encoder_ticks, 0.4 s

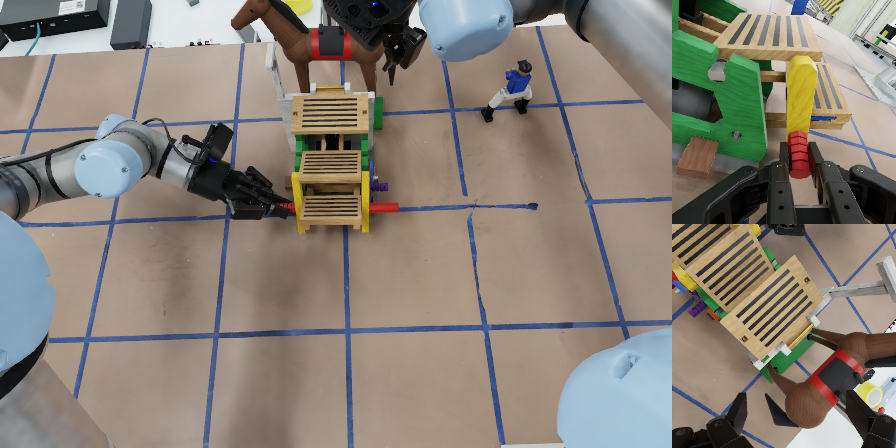R joints 102 -65 73 -117 -81 236, 700 -50 283, 27 21 -94, 63 70 34, 87. L joints -81 -122 -103 -86 36 107, 528 109 77, -25 -86 -45, -90 3 44, 20. Camera 175 -20 791, 40 4 -91, -2 -100 -5
3210,1310,2879,717,1121,4737,87,1129,660,880,1071,2460,3267,20

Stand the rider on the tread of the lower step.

3210,1310,2879,717,1121,4737,88,1130,651,872,1085,2462,3268,0
